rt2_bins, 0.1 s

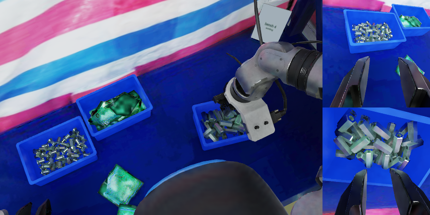R 269 -198 74, 7 1 -100, -6 100 1, 26. L 215 220 128, 77 -40 -50, -24 -91 35, 34. Camera 57 49 768, 36 -15 -92, -38 -92 0

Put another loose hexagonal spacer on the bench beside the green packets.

0 128 129 128 129 128 128 170 128 128 128 128 128 128 148
